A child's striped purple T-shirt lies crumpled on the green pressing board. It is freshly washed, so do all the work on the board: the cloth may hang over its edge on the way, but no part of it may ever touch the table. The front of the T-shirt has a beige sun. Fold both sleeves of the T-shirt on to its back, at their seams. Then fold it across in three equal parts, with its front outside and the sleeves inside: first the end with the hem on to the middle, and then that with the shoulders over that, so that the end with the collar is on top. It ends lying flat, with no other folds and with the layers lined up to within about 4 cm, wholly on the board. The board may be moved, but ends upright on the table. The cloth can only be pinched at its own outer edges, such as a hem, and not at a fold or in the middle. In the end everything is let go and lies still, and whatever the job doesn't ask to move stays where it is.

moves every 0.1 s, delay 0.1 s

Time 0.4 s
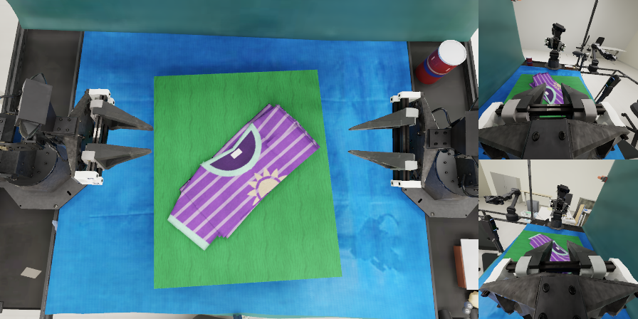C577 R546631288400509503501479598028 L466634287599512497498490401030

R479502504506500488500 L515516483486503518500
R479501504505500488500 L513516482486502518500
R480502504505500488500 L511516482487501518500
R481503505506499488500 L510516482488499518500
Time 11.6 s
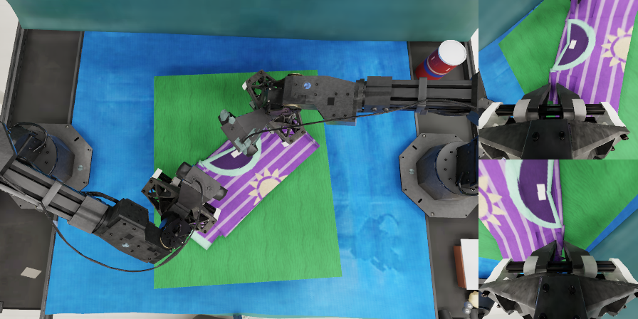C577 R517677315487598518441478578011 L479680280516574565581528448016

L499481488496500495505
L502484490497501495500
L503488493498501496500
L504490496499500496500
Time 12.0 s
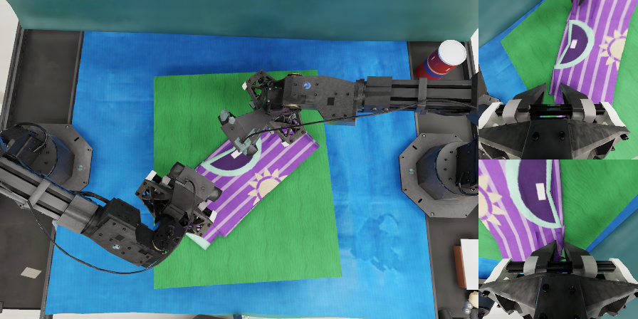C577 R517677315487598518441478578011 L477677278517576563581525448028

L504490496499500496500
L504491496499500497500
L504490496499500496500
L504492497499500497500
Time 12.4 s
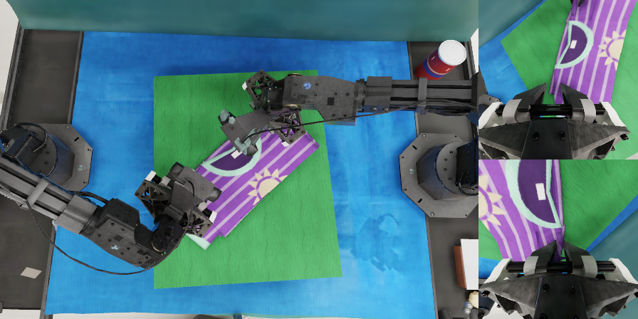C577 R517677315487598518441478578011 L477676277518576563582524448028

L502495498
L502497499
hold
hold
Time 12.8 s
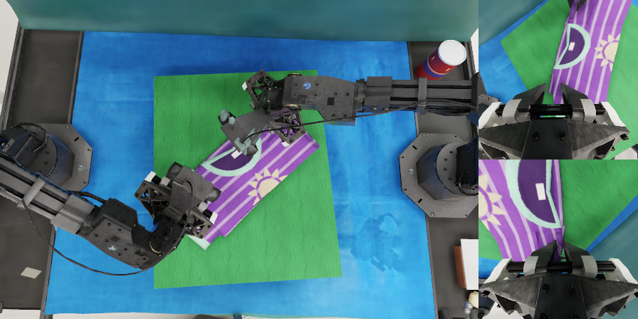C577 R517677315487598518441478578011 L478675277519576562582522447028

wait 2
L500505502
L501508503
L501513505
L500516507
L499517509
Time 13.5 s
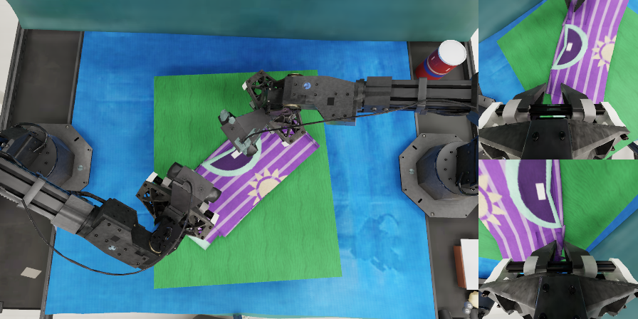C577 R517677315487598518441478578011 L479675276522576561582520447028

L499516510
L498515509502499502500
L497515508
L497515508
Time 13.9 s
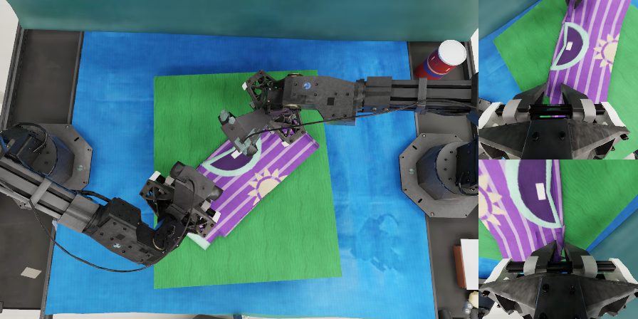C577 R517677315487598518441478578011 L480678277522576561582519447028

L497515508501500503500
L497512508501500503472
L497510507501499503472
L496510507501499503483
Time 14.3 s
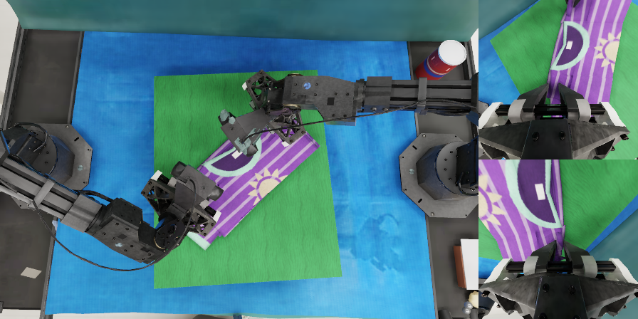C577 R517677315487598518441478578011 L480680278523576561582519446015

L496510506501499503489
L496509506501499503489
L496509506501499503489
L495509506501499503490
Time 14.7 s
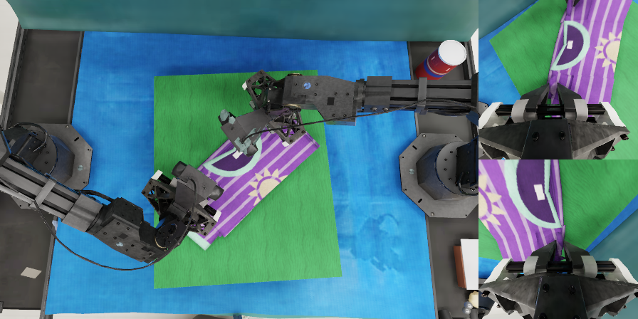C577 R517677315487598518441478578011 L480680278523576561582519446012

L496507505501498503490
L496507505501499503490
L496507504500499503490
L496507505500498503490
L497507505
L496507505500498503490
L496508504500499503490
L495508505500498503490
L496507505500498503490
L496507505
L496507504
L496507505
R502495497499501502490 L496499504500501502490
R504488495498502504490 L496490504501503501490
R509474491496504509490 L497470503501508499490
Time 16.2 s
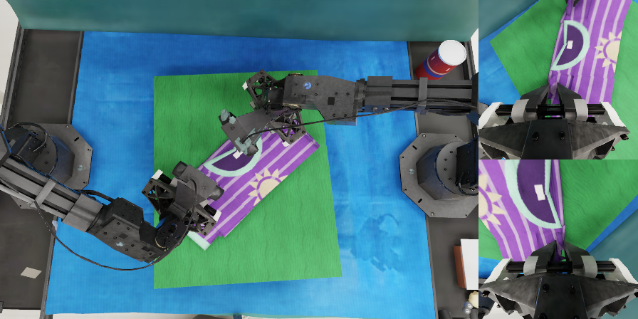C577 R518677315487598517441479578011 L480680279523575562581520445012

R512461488493506514490 L499451502501512496490
R513448485492508518490 L500438500501515493490
R512439482491508521490 L500435498501517492490
R512433480491508522490 L499435497501519492490
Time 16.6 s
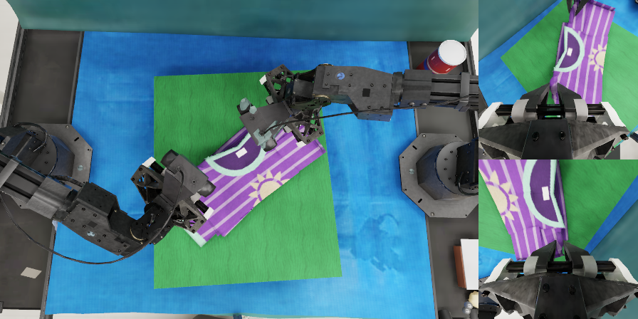C577 R523667311476597511450478584011 L480664280534574558573518435012

R512430480490508522490 L499435498501520492490
R512429480490509521490 L498435499501520492490
R512429479490509521490 L499435499501520491490
R511429479490508521490 L500433499500519490490
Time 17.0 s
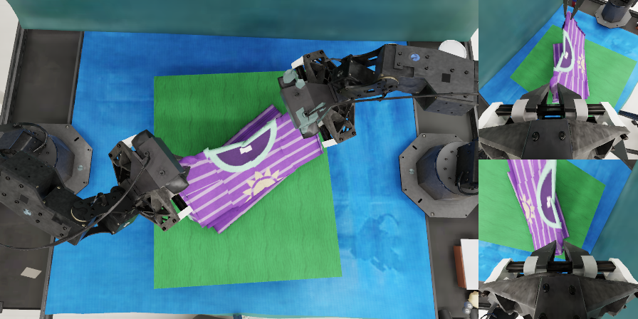C577 R528645305455589504464478591012 L478643280552569549557514419012

R510428478490508521490 L501432499500519490490
R508428477490508521490 L500432501500519491490
R506423476490507523490 L500431503500519491490
R504422475491506523490 L499431504499519490490
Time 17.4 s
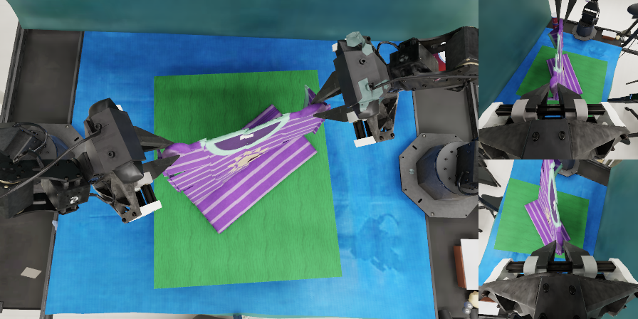C577 R532625299438579501479483596011 L477621281569563536537511408012

R504421475491507523490 L499430504499519490490
R503421476491506522490 L498430504498518490490
R502421478491505522490 L498430503498517490490
R502420484493503518490 L499429501497512491490
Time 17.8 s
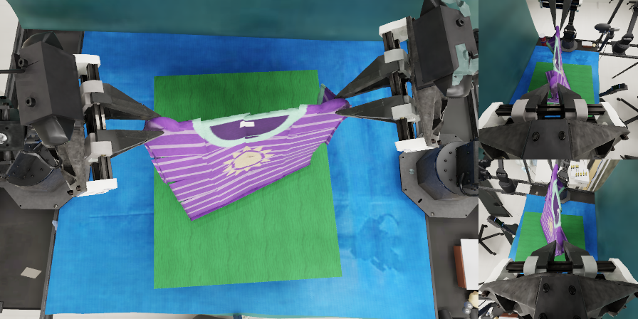C577 R534603291423563500492491599011 L476599283580556519516510402012

R503419488494501515490 L499428499496508491490
R502424493495499511490 L500433497495505493490
R501429495495498508490 L501436497495504494490
R501442497495499507490 L502450497496503495490
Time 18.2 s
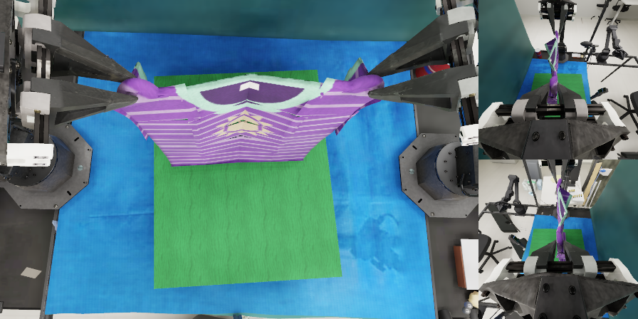C577 R535579288415552497494496600012 L475575284586550509508504400012

R501456498496499506490 L502463497498502496490
R501472498498499504490 L503479497499502498490
R501483498499500503490 L503490497
R500488498499500503490 L504496498
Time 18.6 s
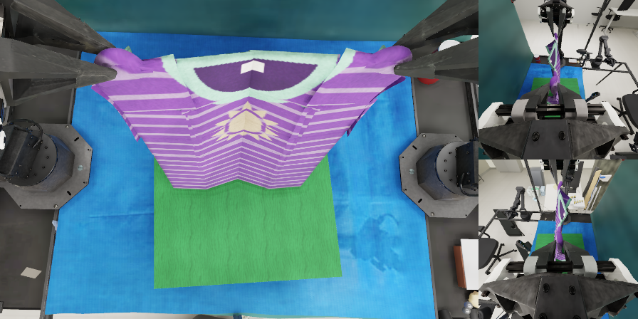C577 R535568288413550495493499600012 L474564284588547506506501400012

R499490498499500503490 L504497498
R500489498499500504490 L505497498
R500489498499500504490 L505497498
R500492499 L503497498
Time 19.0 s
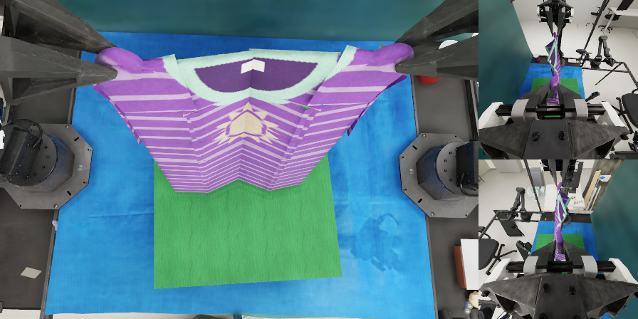C577 R535567288413549495494500600012 L475564284588547506506501400012

R500495499 L502498499
R500497498
hold
hold
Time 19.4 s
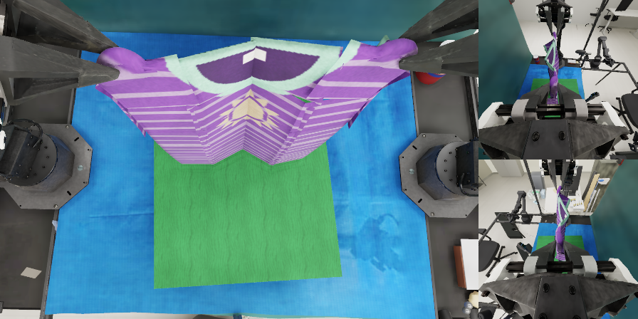C577 R535565288412547495494500600012 L475563283588547505505501400012

hold
hold
hold
hold
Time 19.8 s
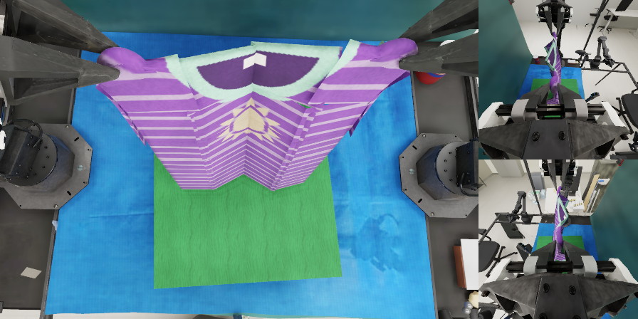C577 R535565288412547495494500600012 L475563283588547505505501400012

hold
hold
hold
hold
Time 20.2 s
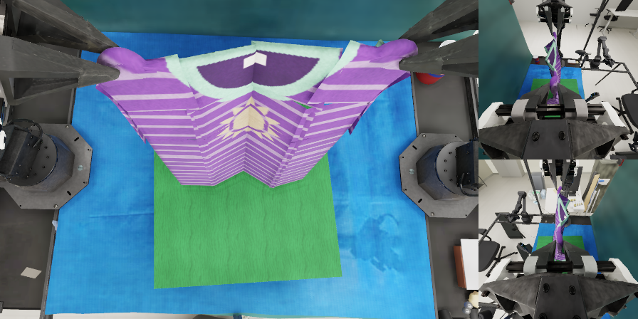C577 R535565288412547494494500600012 L475563283588547505505501400012

hold
hold
hold
hold
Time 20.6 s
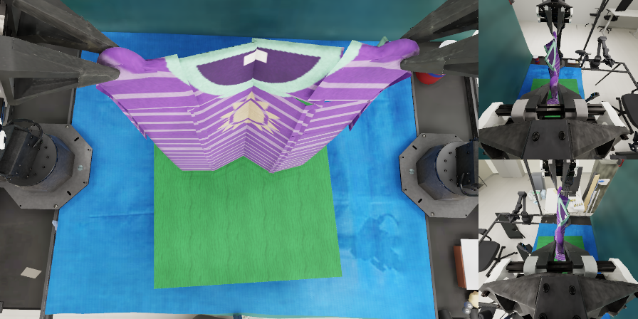C577 R535565288412546494494500600012 L475563283588547505505501400012

hold
hold
hold
hold
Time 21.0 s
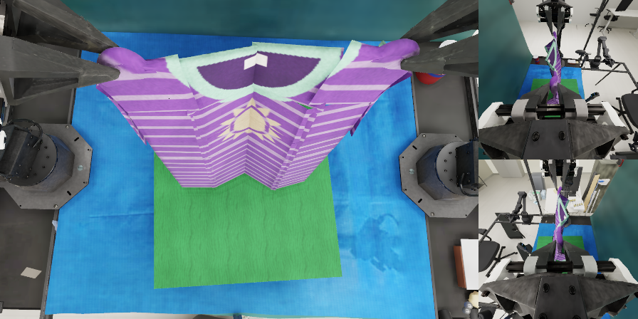C577 R535565288412546494494500600012 L475563283588547505505501400012

hold
hold
hold
hold
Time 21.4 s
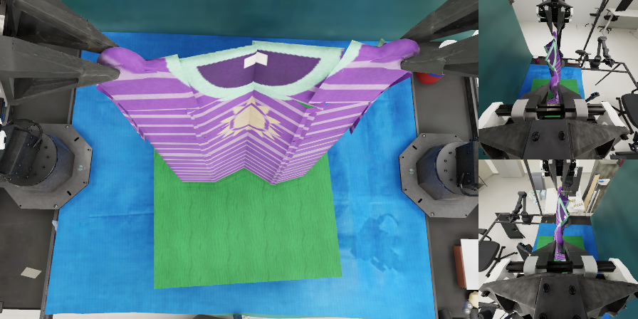C577 R535565288412546494494500600012 L475563283588547505505501400012

hold
hold
hold
hold
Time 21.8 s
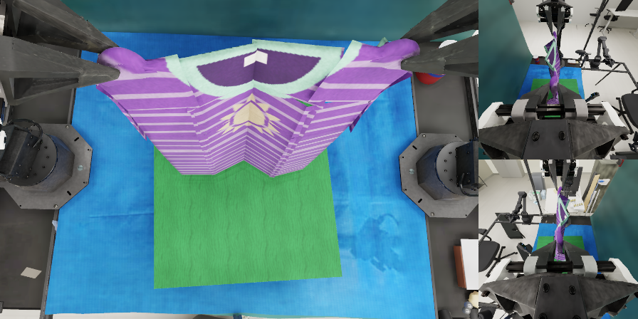C577 R535565288412546494494500600012 L475563283588547505505501400012

hold
hold
hold
hold
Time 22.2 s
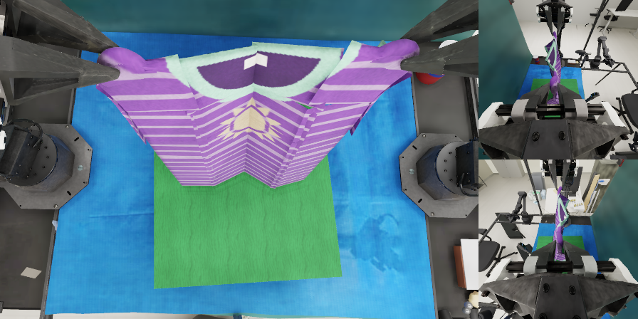C577 R535565288412547494494500600012 L475563283588547505505501400012

hold
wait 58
R500499508502500500490 L499500509502499500490
R499500517504501500490 L499500517504498500490
R498500532507503500490 L497500531506497500490
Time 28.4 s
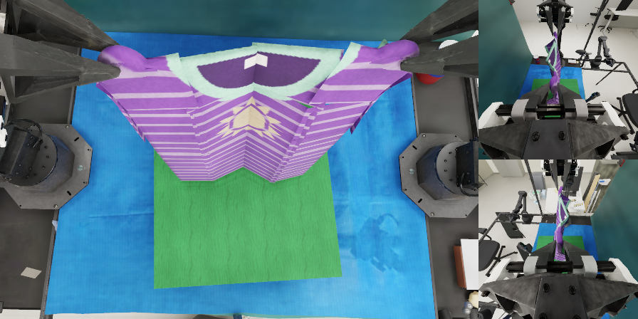C577 R535565288412547494493499600012 L475563285588547506506502400012

R497499541508504501490 L496500537508496500490
R497498542508505501490 L496501540508496500490
R497497542508505501490 L496501539508497501490
R497496541509504501490 L497502540508497501490
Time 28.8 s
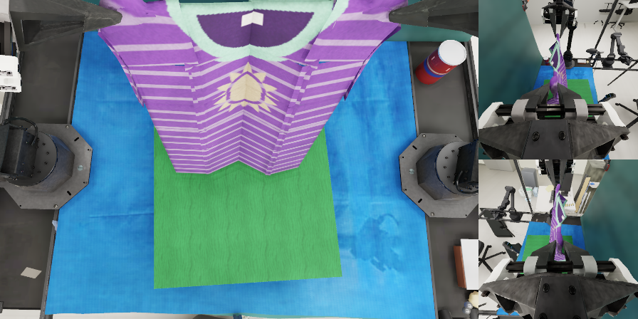C577 R534565302412547503498489599012 L475563298588545515510513401012

R497497543509504502490 L497502541508496501490
R497497532506503502490 L498502529505497500490
R498496532506503502490 L498503528505498501490
R498496534507503502490 L498504532506498501490
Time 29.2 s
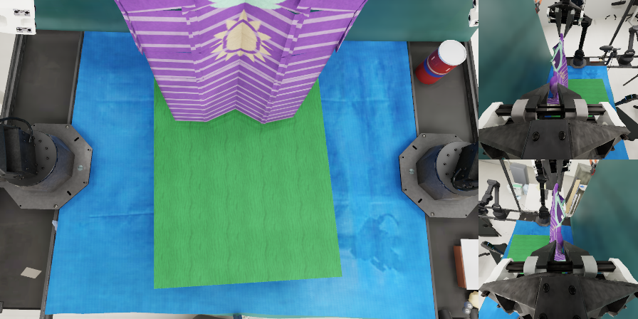C577 R533566315412546511502480598012 L474562311587544523515522404012

R498497542508504501490 L498504540507496501490
R498497533506503501490 L500505531505497501490
R498497532506503502490 L500505530505498501490
R498497534507503502490 L500505533506498501490
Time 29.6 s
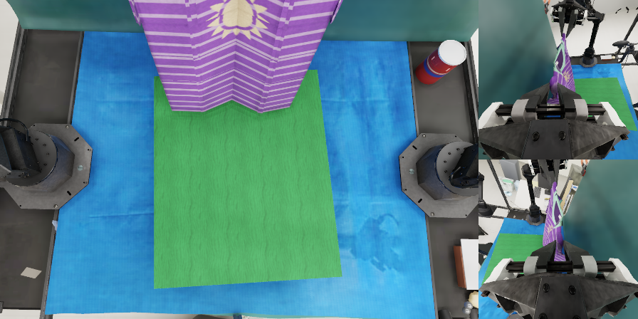C577 R532566327412544518505472596012 L472562323586542531518531407012

R498498541508504502490 L499506541506496501490
R499497532506503502490 L500506530504497500490
R499496532507503502490 L501506529504498500490
R498497534508503502490 L500505532506498500490
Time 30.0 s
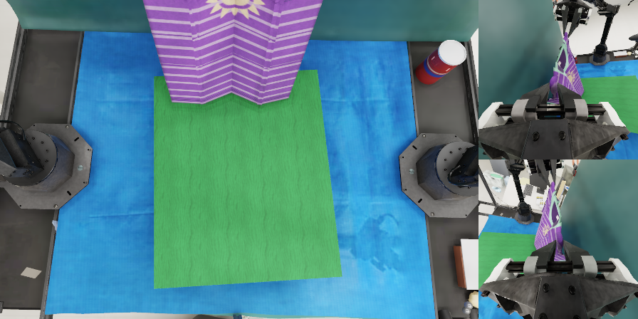C577 R532567339413542525509464593012 L472563335584539537522539411012

R499497541508504502490 L498505541506497500490
R501496531506503502490 L499505530504498500490
R501502529506502502490 L500511528503498500490
R500506530507502502490 L500515529505498500490
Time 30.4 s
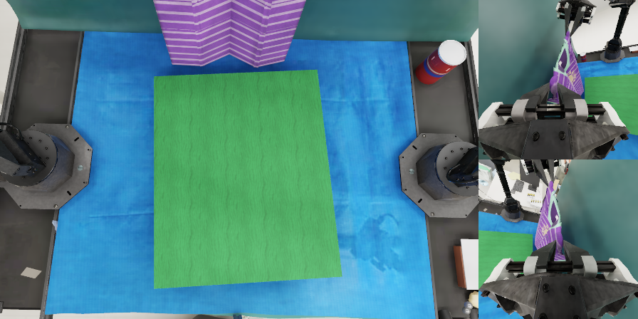C577 R531567351413539531512456589012 L471564347583536543524547415012

R499519522504502501490 L500525522503498500490
R501528512 L501531510
R502525492 L501527489
R505515476498499502490 L501520475498502499490
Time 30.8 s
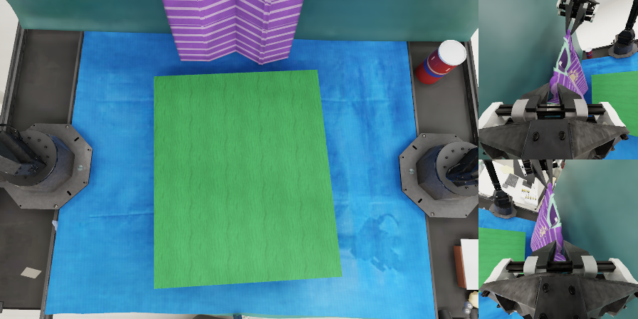C577 R530575359414538535514452587012 L471573355581536547526550417012

R505507462497498502490 L503511461496503498490
R505503456496498502490 L504507456495503498490
R504500465497498501490 L503504464496502499490
R504500465497498501490 L502504465496502500490
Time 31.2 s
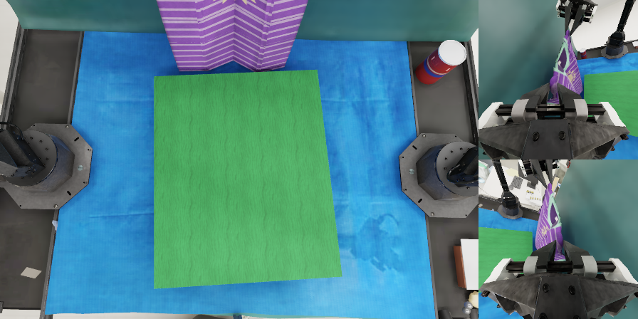C577 R531579348413538532513455589012 L472577344582536544525547415012

R506502463496498500490 L502506462496502500490
R505501467497498500490 L502506466496503500490
R504504466496498500490 L502509465496504500490
R504508464494498500490 L501512465494503500490
